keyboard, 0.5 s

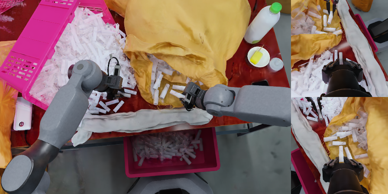R 158 1100 278, -28 92 29, 46 -14 88, 19. L -91 1097 286, 33 94 1, -20 8 -98, 14. Camera 1144, 0 97 24, 100 0 0

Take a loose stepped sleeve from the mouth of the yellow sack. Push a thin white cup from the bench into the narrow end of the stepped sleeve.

R> d45 r68 s21 i1 q13 x19 L> d94 r73 s17 i21 q4 l2 x14
